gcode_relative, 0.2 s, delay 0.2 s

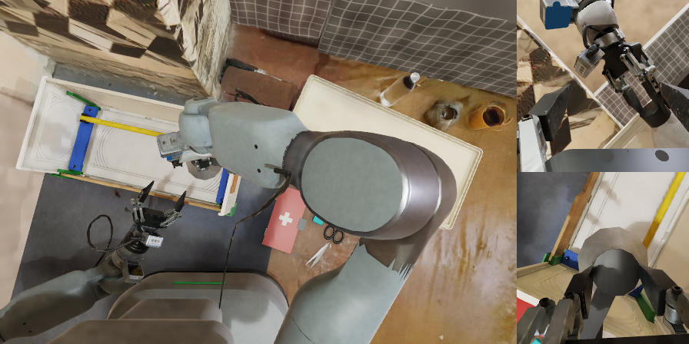R 412 -15 332, -7 26 -96, 96 28 0, 46. L 327 37 415, 79 -55 27, -26 -70 -67, 88. Camera 303 -199 1137, 9 2 -100, 0 -100 -2

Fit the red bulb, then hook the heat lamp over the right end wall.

T1 G91 G1 X-0.4 Y0.0 Z-1.4 A0.0 B0.0 C0.0 S0.4
